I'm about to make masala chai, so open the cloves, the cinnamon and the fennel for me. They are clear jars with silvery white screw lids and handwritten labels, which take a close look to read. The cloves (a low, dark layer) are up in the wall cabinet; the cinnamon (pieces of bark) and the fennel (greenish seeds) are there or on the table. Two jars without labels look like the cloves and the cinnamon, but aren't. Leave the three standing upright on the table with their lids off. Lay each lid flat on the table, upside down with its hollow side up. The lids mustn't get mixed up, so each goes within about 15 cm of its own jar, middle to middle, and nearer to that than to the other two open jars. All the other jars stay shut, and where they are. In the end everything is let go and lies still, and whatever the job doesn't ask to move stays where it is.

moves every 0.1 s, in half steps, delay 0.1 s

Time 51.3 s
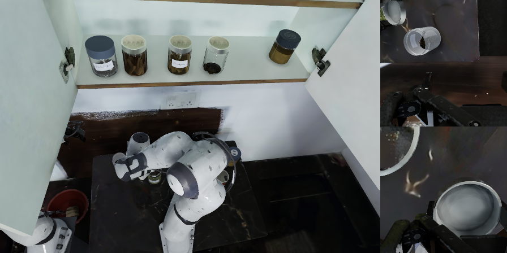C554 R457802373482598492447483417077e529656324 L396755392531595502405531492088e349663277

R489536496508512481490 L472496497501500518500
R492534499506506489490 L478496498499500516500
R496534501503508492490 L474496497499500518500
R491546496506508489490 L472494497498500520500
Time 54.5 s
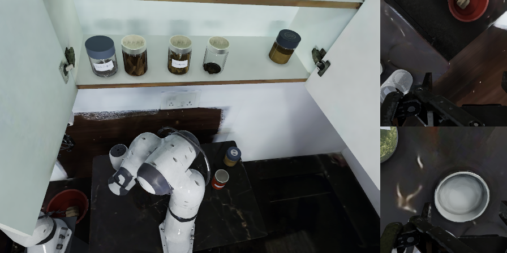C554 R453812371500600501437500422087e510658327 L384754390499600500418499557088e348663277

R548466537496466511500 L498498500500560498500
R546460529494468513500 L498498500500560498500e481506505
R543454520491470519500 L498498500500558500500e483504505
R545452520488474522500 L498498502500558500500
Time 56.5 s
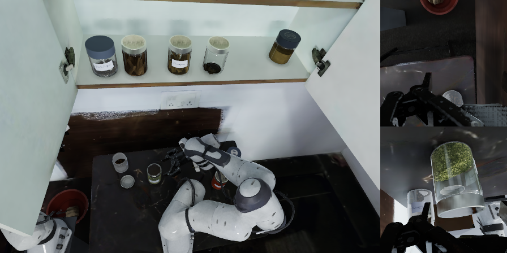C554 R500795382426564480517490402087e586683304 L383754390500600500491500600088e338666280

R513518504505502515500
R509516504504502511500
R510516502504502509500
R510518502504502513500
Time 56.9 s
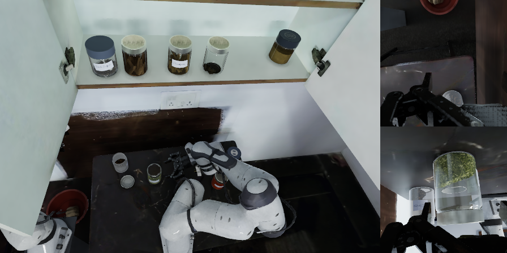C554 R503799381419556484517495402087e591689304 L383754390500600500491500600088e338666280

R508514503504502511500
R508514503502502509500
R508512501503502507500
R510512502505502507500
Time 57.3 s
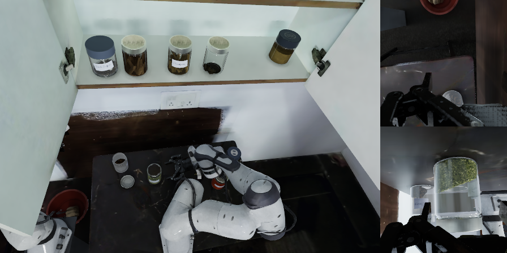C554 R503802381414550486515498401087e594694304 L383754390500600500491500600088e338666280

R508510503503502507500e514526492
R506506503e509520494
R504502503
R506500503
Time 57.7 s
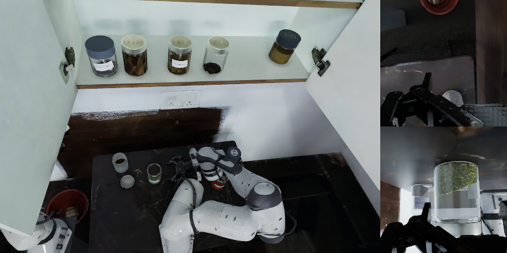C554 R504804381412546487514500401087e596698303 L383754390500600500491500600088e338666280

R506498503
R506498503
R506500503
R506500503
R506500503
R506500503
R506500503
hold
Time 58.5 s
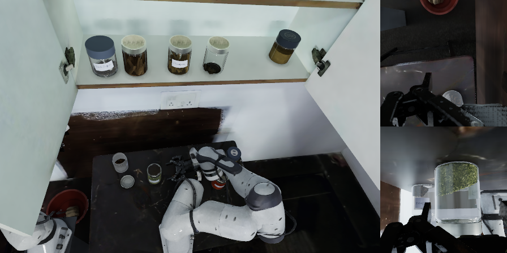C554 R504804381412547487514500401087e596698303 L383754390500600500491500600088e338666280

hold
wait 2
R476512498
R452524497
R434536496
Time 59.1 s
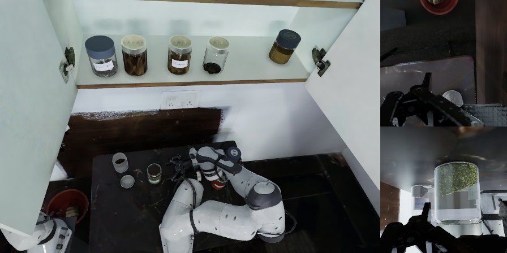C554 R502805381413547487515500401087e597699305 L383754390500600500491500600088e338666280

R436536496
R450530493
R456526494
R470518497
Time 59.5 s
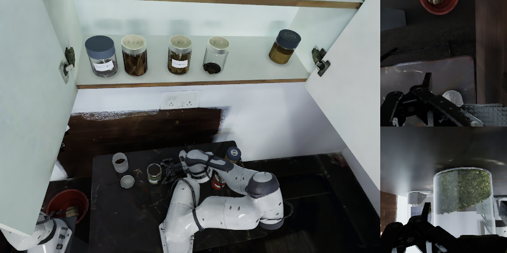C554 R490811379413547487515500401087e600703316 L383754390500600500491500600088e338666280

R476514498
R488508500
R492504501e506518499
R496502501500500500472e507516493
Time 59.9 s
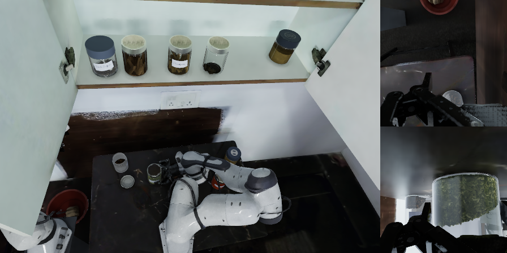C554 R486814379413547487515500401087e600706321 L383754390500600500491500600088e338666280

R498500502500500500472
R500500500500502500474
R500500500500502500479
R500494500500500500479
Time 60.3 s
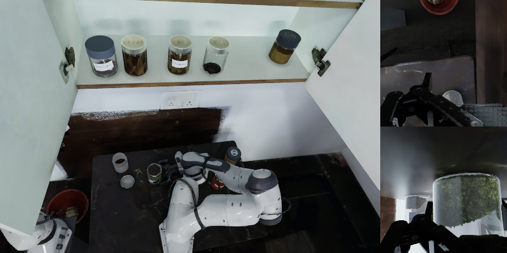C554 R486814379413547487515500401081e601707320 L383754390500600500491500600088e338666280

R498490500500500500479
R498468498
R500448498
R501460496
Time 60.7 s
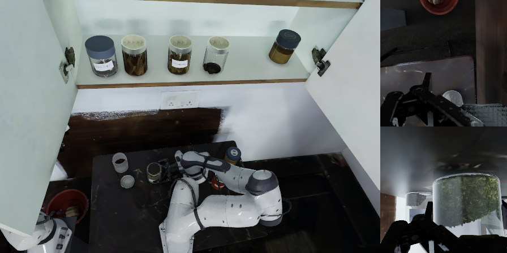C554 R486810379413547487515500401081e601706318 L383754390500600500491500600088e338666280

R502486498
R496502501
R495500503
hold
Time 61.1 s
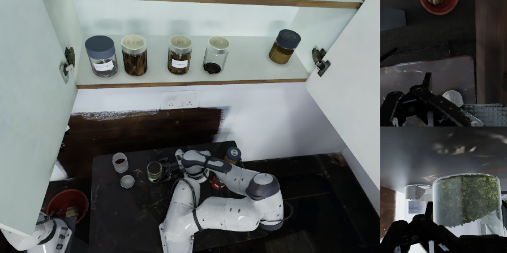C554 R486807379413547486515500401081e600703314 L383754390500600500491500600088e338666280

hold
hold
R479496480502490502490 L520508481
R459492460502476502490 L541514465
R449494448500468500490 L556518451
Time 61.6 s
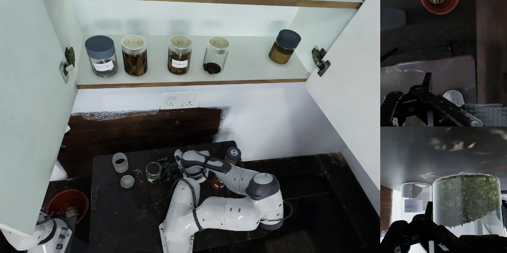C554 R483806376413546482520501402081e600704316 L386755388499600500491500600088e338667280

R453496455498470498490 L551516456
R458496452498472498490 L548516458
R463496448500472498490 L551518456
R463498446500470498490 L551518454
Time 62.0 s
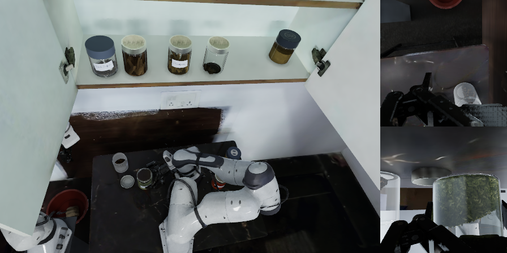C554 R472805363420546462543500410081e598704330 L398759378499600500491500600088e336668277

R463502446500470498490e491514561 L549518456
R463504446500470498490e488518565 L549518456
R463504446500472500490 L551518456
R467506445498474500490 L551518456
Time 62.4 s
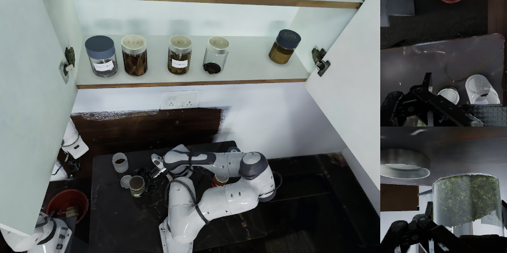C554 R466805353429547447560501420081e596705341 L406762370499600500491500600088e335669277

R469510448500476498490 L550518458
R469510446500480500490 L548520458
R472510444500484500490 L549522456
R474514440500488500490 L549522456
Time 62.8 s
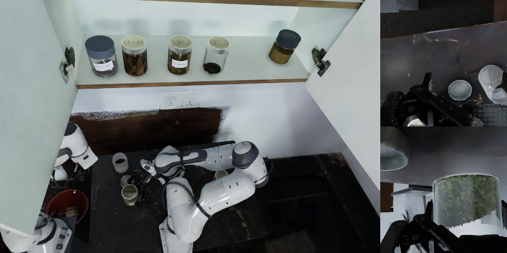C554 R459806341439547436573500431081e590707353 L417766361500600500491500600088e335669279

R474518440500492498490 L548522458
R475536449e473534556 L548522458
R477550457e470546562 L548524458
R487536479 L548524458
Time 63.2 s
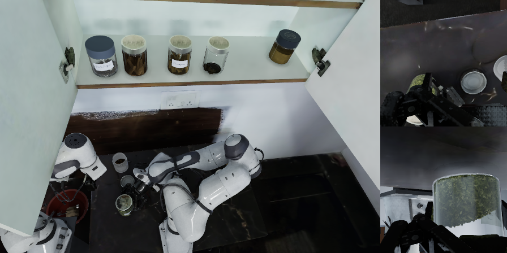C554 R454811329443547433576499435081e585710363 L426770352500600500491500600088e337667282

R497512495 L548524458
R505502507 L546524458
R506502503 L547524456
L547524456
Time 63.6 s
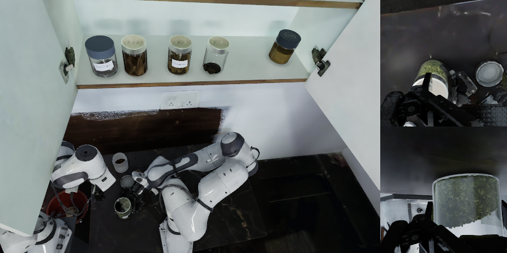C554 R453814328442547433576500435081e583714367 L436775343499600500491500600088e341663287

L547522456
L546522458
Re507510497 L544520459
Re509512496 L529512475
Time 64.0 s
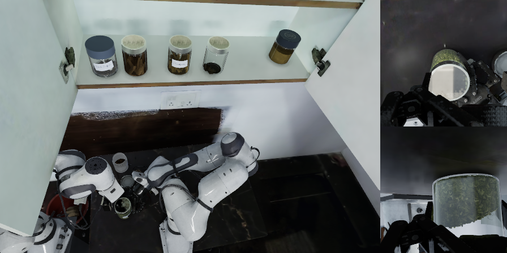C554 R453814328443547433576500435081e584714367 L445779334499600500491500600088e347660291

L525514484
L525516488
L530522483
L523514488
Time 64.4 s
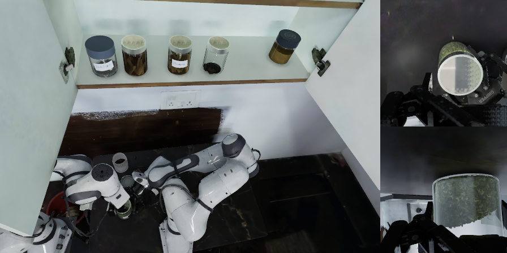C554 R454814327443547433576500435081e585715366 L452783330499600500491500600088e354658294

L514512499
L509514504
L511516506
Re507514497 L509512506
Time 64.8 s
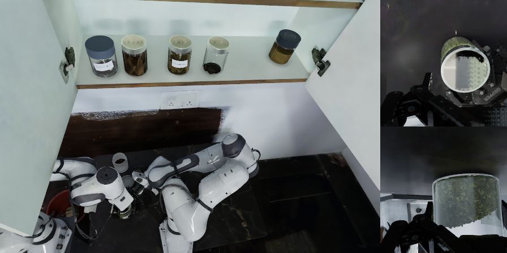C554 R454814327443547433576500435081e585715366 L454785330499600500491500600088e359657296

Re509514496 L509510506
L507512505
L509512506
L505506505
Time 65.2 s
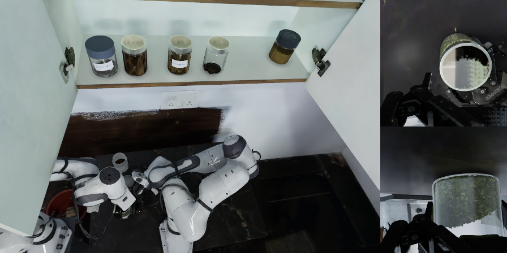C554 R453814328443547433576500435081e586717366 L456788330499600500491500600088e363656297

hold
hold
hold
hold
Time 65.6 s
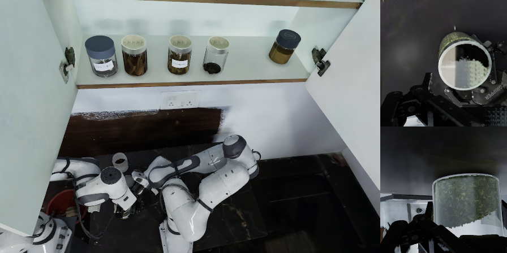C554 R453814328443547433576500435081e586717366 L456788331499600500491500600088e365656298

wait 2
L498522500
L496540501
L498538502
L504528503
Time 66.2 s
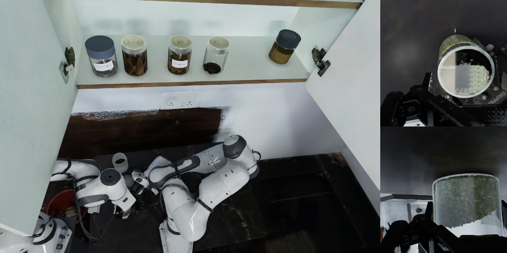C554 R453814328443547433576500435081e586717366 L455793331500600500491500600088e367656299

L504522501
L502522500
L502518500
L502512500
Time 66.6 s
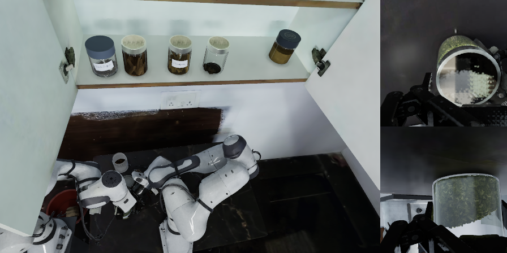C554 R453814328443547433576500435081e586717366 L456797331500600500491500600088e372655301

L500512500
L502510500
L502504500500500500472
L502502500500500500472
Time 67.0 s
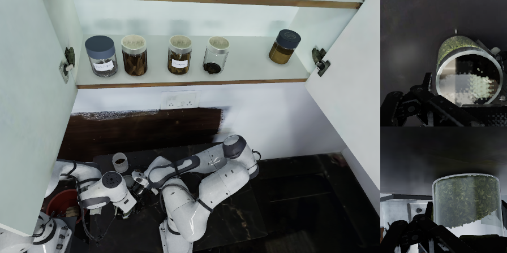C554 R453814328443547433576500435080e586717366 L456799331500600500491500600087e374655301

L500502500500500500475
L500502498500500500483
L500502498500492500483
L500502498500484500483
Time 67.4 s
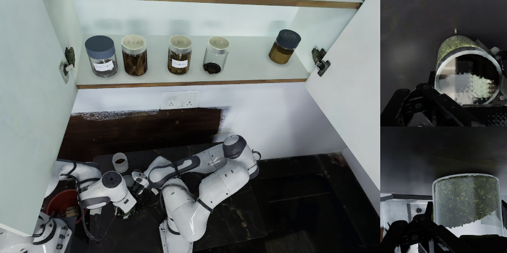C554 R453814328443547433576500435081e586717366 L456799331500600501490499600078e374655301

L500502498500476500490
L500502500498472500490
L500502500500468500490
L500502500500464500490
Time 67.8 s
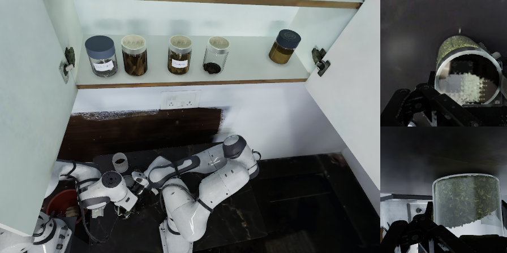C554 R453814328443547433576500435081e586717366 L456799331500600500473500596078e374655301

L500502500500450500490
L500502500500438500490
L500502498500424500490
L500502498500412500490
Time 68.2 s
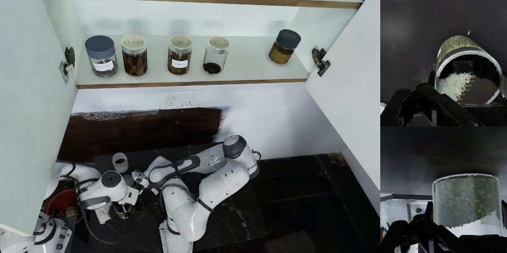C554 R453814328443547433576500435081e586717366 L456799331500600500437500577078e374655299

L500500498500400500490
L500500498502392502490
L500500498502390502490
L500500498500388502490
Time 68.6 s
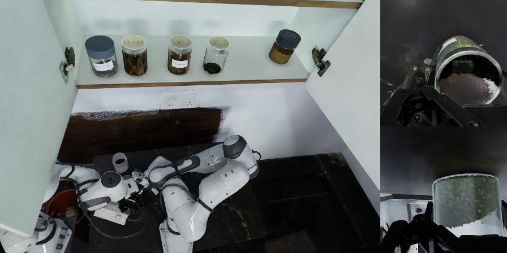C554 R453814328443547433576500435081e586717366 L456799331500600500401500513078e375655297

L500496498500418500490
L500492498500450500490
L500494498500440500490
L500498498500418502490
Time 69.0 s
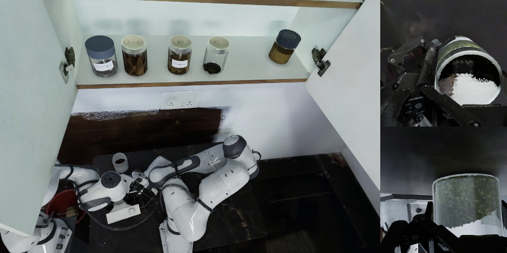C554 R453814328443547433576500435081e586717366 L456798331500600500410500457078e375656294

L500492498502434502490
L500484498500458502490e493504470
L500484498500480500490e491504474
L500492498
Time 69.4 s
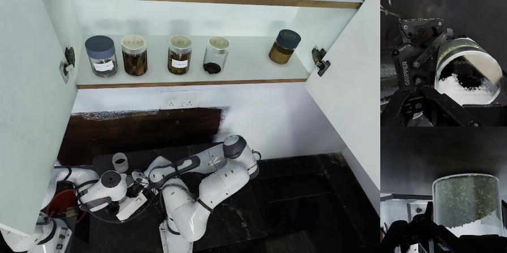C554 R453814328443547433576500435081e586717366 L456796331500600500435500424078e374656291

hold
hold
hold
hold
hold
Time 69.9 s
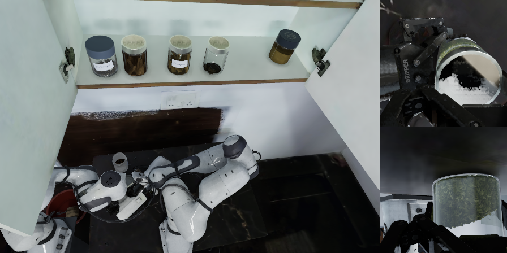C554 R453814328443547433576500435081e586717366 L456795331500600500435500424078e374656289

hold
hold
hold
R500500502500500500514 L500478498
R502500502500500500507 L500456498
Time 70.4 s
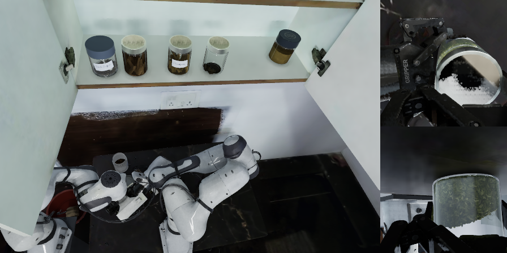C554 R453814328443547433576500435080e586717365 L456795331500600500436500424078e373656288

R508494512500500500507 L494442513499514494490
R515486517 L486448530498528487490
R525468529 L482456543497532481490
R536462539e548488425 L484454542496532477490
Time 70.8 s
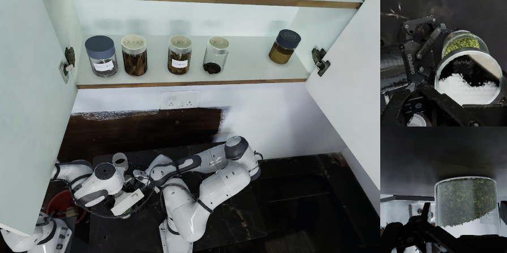C554 R456814331443548433576500435088e588716362 L455785335505600499426504433078e364658284

R541458544e547490419 L488452543497528473490
R537458541 L485456546497524473490
R514452543497506508500 L489460551499522471490
R495448550494514511500 L492462553498520467490
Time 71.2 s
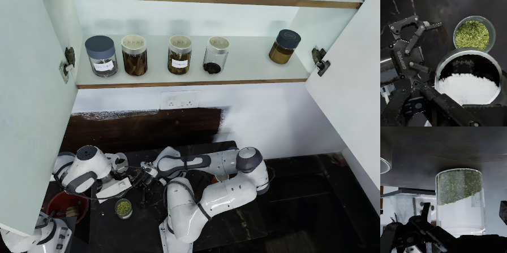C554 R464807340442547434575500434088e596714348 L452775345523597495416517448078e353660283

R488446553494518513500 L492468555498518465490
R493448552494518513500 L492472555501516464490e470506517
R493446550494518513500e525536450 L492476555505514464490e474506520
R491446549494518513500e522540455 L492478557505512464490
